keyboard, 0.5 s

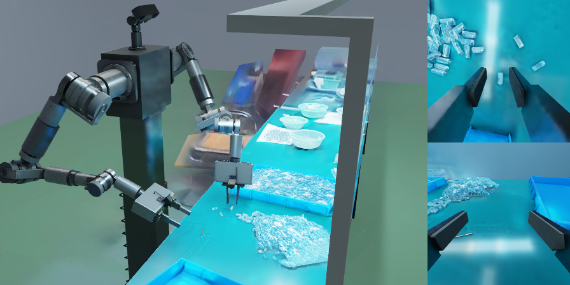R -109 781 1387, 87 37 -31, -34 1 -94, 80. L 75 850 1648, -6 96 -28, -97 1 22, 28. Camera 893, 0 34 94, 100 0 0

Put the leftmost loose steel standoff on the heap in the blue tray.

L> a1 f10 w6 e3 x5
